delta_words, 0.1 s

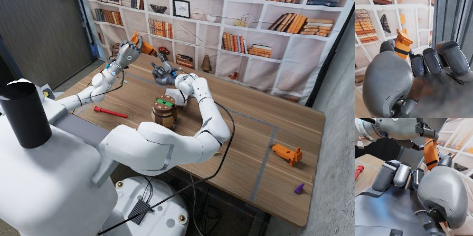R -114 666 1030, -66 -53 53, 50 -84 -22, 63, tips -69 -127 233, -67 -204 232, -28 -136 138, -7 -141 132, 7 -152 120. L -217 608 1111, -3 -22 98, 58 -80 -16, 41, tips -68 142 222, -69 196 222, -32 148 126, -15 158 120, 5 162 111. Camera 965, 0 73 68, 100 0 0

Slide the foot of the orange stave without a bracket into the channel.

R left 7 away 4 cw 1 tipleft 1 open 3t500500500i500500500 L right 4 up 1 near 12 tipaway 2 cw 1 tipright 1 close 41t500500500m500500500l500500500
